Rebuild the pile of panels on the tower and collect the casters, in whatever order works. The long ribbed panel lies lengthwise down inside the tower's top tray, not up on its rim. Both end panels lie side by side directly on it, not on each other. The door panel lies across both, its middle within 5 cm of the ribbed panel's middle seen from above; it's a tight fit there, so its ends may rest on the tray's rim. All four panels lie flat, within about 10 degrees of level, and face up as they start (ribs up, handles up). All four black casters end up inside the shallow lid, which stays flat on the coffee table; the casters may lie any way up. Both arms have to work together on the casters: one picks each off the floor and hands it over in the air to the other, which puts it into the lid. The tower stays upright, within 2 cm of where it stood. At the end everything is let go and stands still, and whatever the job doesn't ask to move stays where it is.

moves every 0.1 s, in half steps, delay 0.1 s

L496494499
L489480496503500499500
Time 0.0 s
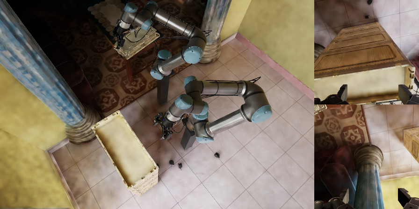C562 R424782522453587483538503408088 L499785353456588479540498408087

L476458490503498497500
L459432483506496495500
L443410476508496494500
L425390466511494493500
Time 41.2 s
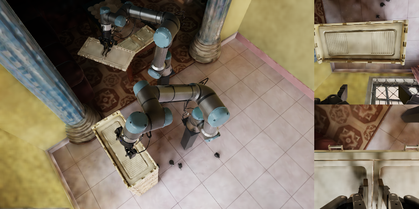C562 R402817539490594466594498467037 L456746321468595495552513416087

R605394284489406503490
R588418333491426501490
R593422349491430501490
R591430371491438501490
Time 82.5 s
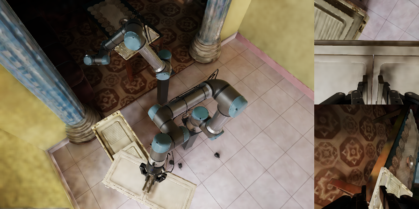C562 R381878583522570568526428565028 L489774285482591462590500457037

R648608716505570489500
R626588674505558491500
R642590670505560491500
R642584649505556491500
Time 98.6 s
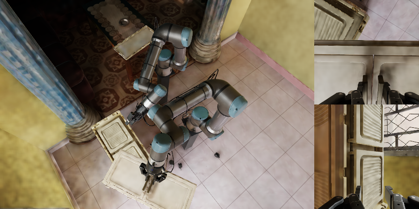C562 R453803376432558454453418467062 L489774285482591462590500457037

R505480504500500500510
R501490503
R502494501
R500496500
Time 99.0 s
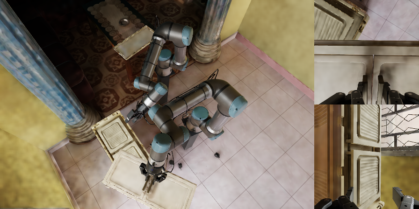C562 R454802377432558454453418467072 L489774285482591462590500457037

R500496500
R500496500
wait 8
R496502513
R484504545506496495500
R470512595512492489500
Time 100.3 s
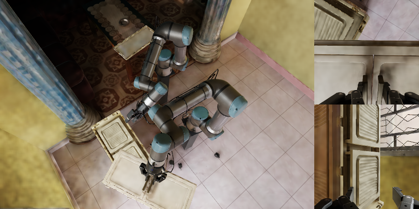C562 R453801378433558454452419467072 L489774285482591462590500457037

R460524653518486483500
R465538707522482476500
R481556748522478469500
R494550701516482476500
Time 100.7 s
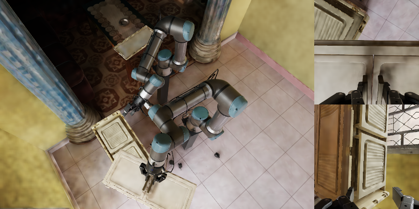C562 R448804400441567455448426457072 L489774285482591462590500457037

R520564710513480473500
R544576707509478471500
R567590708505478470500
R581596691501478471500
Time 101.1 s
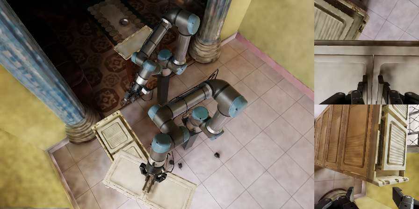C562 R452812426454576454444435449072 L489774285482591462590500457037

R583592658498482474500
R571574614496486480500
R549552572496490486500
R531532541498494493500
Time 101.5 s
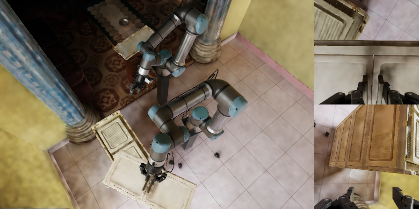C562 R460820441463579450442439446072 L489774285482591462590500457037

R517518520
R508510509
R503506503
R501506503
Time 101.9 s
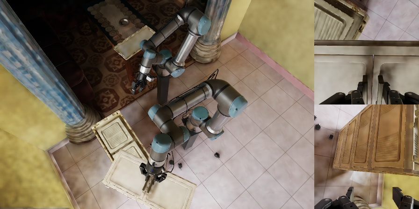C562 R462822443465579449442439446072 L489774285482591462590500457037

R501504503
R501504503
hold
R500504500
R500504500
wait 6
L483508514500504500490
L441532549500514500490
L383566606500530500490
L329602671500548500490
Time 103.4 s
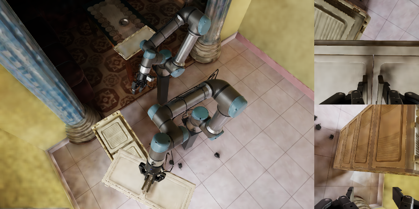C562 R462823443465579449442439446072 L485776288481591463589500454037

L354590653500542500490
L337612700500552500490
L382584656500540500490
L373602697500548500490
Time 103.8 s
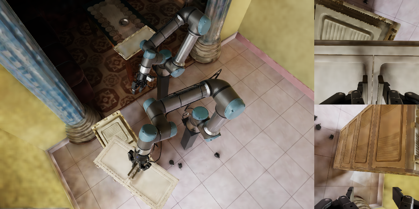C562 R462823443465579449442439446072 L466788309474591467578500438037

L380612722500552500490
L407590685500542500490
L419590684500542500490
L443570648500534500490
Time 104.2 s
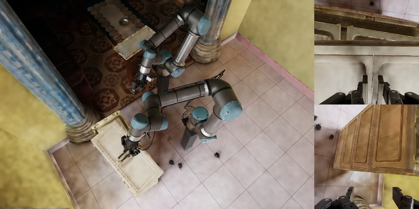C562 R462823443465579449442439446072 L451801334468591473564500423037

L463550606500524500490
L478532569500516500490
L488518538500508500490
L494508519
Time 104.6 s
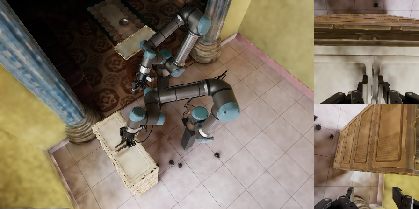C562 R462823443465579449442439446072 L448806344466591476557500418037

L497504510
L499502504
hold
hold
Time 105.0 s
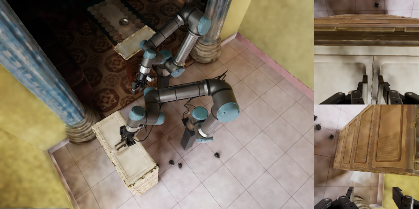C562 R462823443465579449442439446072 L448807345466591476557500418037

hold
L501508503
L501518504
L501528504
L501534504
L501536504
L501536503
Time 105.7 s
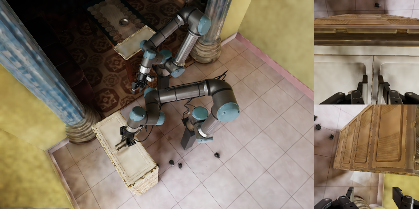C562 R462823443465579449442439446072 L448810346465591476557500418037

L499534502
L499532502
L500524500
L500516500
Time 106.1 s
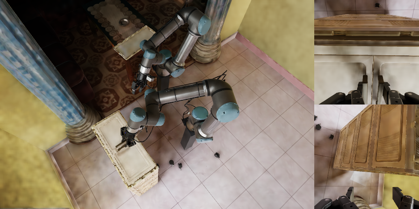C562 R462823443465579449442439446072 L448814346465591476557500418037

L500510500500500500530
L498506499500500500530
L498502499500500500530
L498502499500500500530
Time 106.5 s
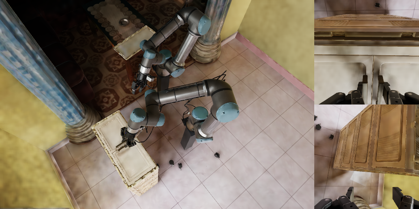C562 R462823443465579449442439446072 L448814346465591476557500418042

L500478500500500500525
L500454500500500500509
L500412500
L500378500
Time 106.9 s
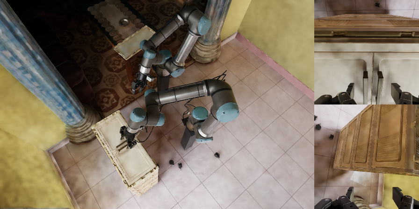C562 R462823443465579449442439446072 L448811346465591476557500418066

L500372500
L500374500
L502408501
L502438501
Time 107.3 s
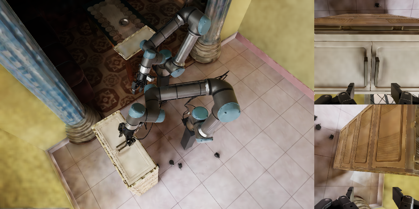C562 R462823443465579449442439446072 L448796346465591476557500418066

L502464501
L500482500
L500490500
L500494500
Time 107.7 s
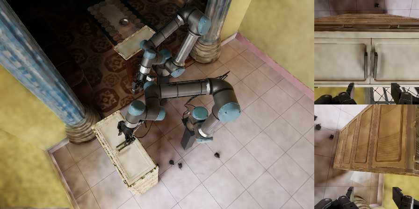C562 R462823443465579449442439446072 L448793346465591476557500418066

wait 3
L501500490500498500500
L506506462499492502500
L513516418499482504500
L524526363498472506500
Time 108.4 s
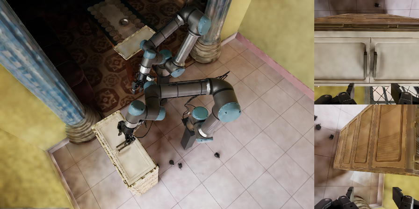C562 R462823443465579449442439446072 L448792342465590475559500419066

L541540308498460508500
L569552253495448509500
L562544295496458507500
L594552261495450509500
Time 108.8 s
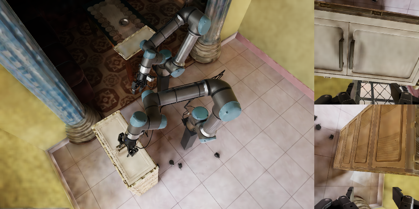C562 R462823443465579449442439446072 L453796320467589468571502429066

L633560229495442509500
L615552278496452507500
L662562243493444508500
L629548310494458506500
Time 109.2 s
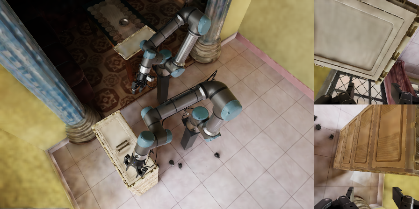C562 R462823443465579449442439446072 L466802292471587460584503446066

L682560272493448508500
L646546328494460505500
L711560287492448506500
L670548339494460505500
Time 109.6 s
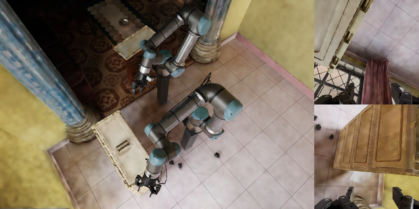C562 R462823443465579449442439446072 L485808268477585453593505463066

L739562306492448506500
L690548356492460504500
L762562333490448505500
L708548377492460504500
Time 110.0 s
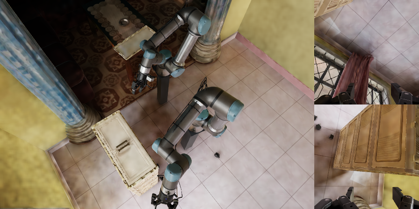C562 R462823443465579449442439446072 L513814244486582445598506484066

L778562361491448503500
L718548399493460502500
L785560392491450503500
L721548423493462502500
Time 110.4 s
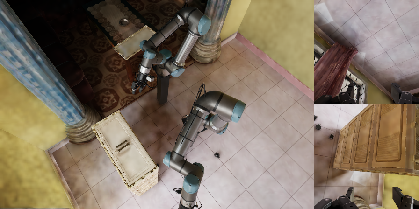C562 R462823443465579449442439446072 L538820231494580441600508500066

L782558423491454501500
L718544447494464500500
L769554452491458501500
L704542470494468500500
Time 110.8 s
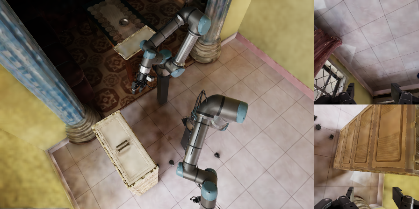C562 R462823443465579449442439446072 L572826222505578438598509519066

L746548477494462500500
L763552490492458500500
L713542495494466500500
L715542504494466500500
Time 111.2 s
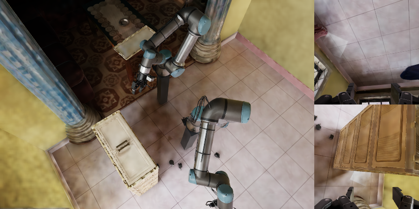C562 R462823443465579449442439446072 L597830220514576437594510532066

L687538510494472500500
L653532512496476499500
L608524511498484499500
L566518510500490500500
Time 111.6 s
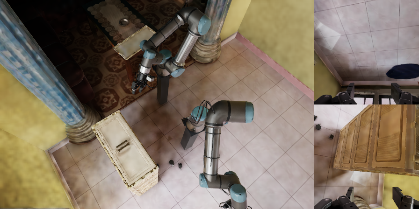C562 R462823443465579449442439446072 L617834220521575437590511542066

L536512507
L520510504
L510508503
L506506502
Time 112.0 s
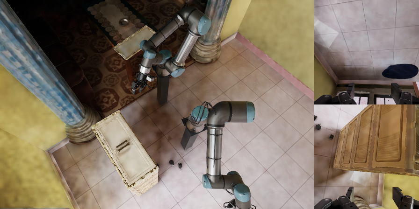C562 R462823443465579449442439446072 L622834221522575437589511544066

L504506501
L504506501
L502506501
L502504501
L502504501
L502504501
L502504501
L502504501
L502504501
L502504501
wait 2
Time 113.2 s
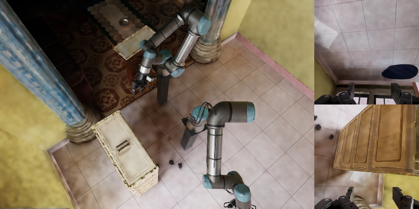C562 R462823443465579449442439446072 L622835221522575438589511545066

L508512502
L528546505504496501500
L562598509508492500500
L600662521514486502500
L642730540522482505500
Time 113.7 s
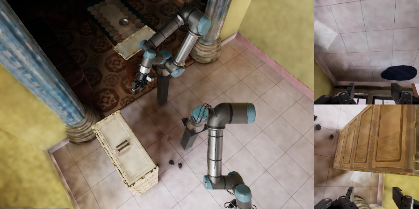C562 R462823443465579449442439446072 L627842222523576439588510547066

L622696538518484503500
L650744564523480507500
L611684554517484505500
L641742590520480508500
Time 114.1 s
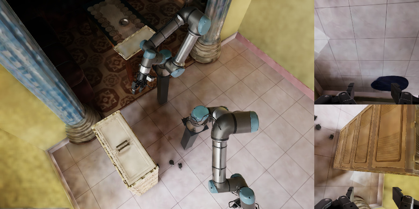C562 R462823443465579449442439446072 L645872228526582449583508555066

L606688575517484507500
L638754621522478509500
L607698601518484508500
L631764656524476512500
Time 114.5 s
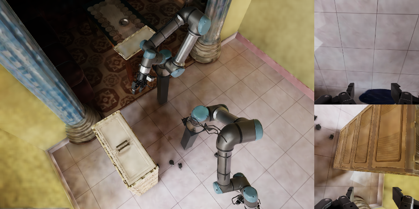C562 R462823443465579449442439446072 L660899239527587458578506562066

L600706628518482510500
L617768690523476513500
L586706653517480512500
L562654618512486508500
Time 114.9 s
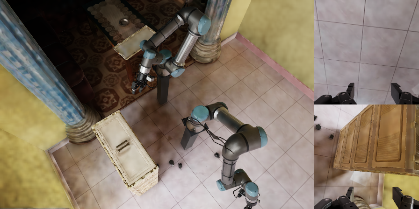C562 R462823443465579449442439446072 L672924256526591467573504568066

L568702676517480514500
L550656641513484511500
L556726723520476517500
L539678682517482514500
